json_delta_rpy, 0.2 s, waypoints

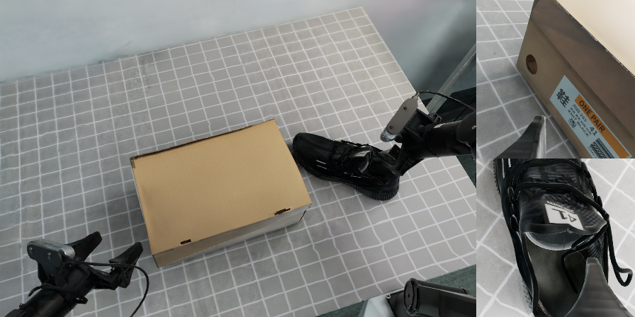R 300 -361 135, 45 12 -89, 56 -81 18, 41. L 255 227 138, 62 -65 -44, -53 -76 38, 98. Camera 26 58 810, 44 -13 -89, -28 -96 0

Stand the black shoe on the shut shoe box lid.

{"right": {"position": {"x": 16.6, "y": 2.8, "z": -47.0}, "rotation": {"roll": 0.1, "pitch": -0.2, "yaw": 0.1}, "grip": 0.41}, "left": {"position": {"x": -1.1, "y": 28.3, "z": 22.5}, "rotation": {"roll": 1.0, "pitch": -0.1, "yaw": 8.5}, "grip": 0.98}}
